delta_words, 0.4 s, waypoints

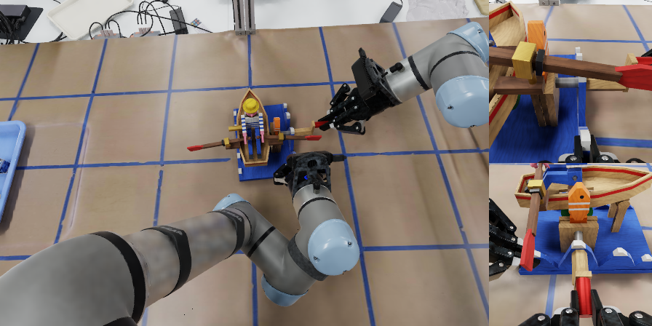R 165 608 376, -69 72 -6, -8 0 100, 15. L 94 653 299, -7 62 78, 100 0 9, 10. Camera 698, -5 91 41, 100 5 0

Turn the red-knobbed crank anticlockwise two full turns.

R right 3 down 10 near 21 tipaway 0 close 15 L right 0 tipaway 0 close 10
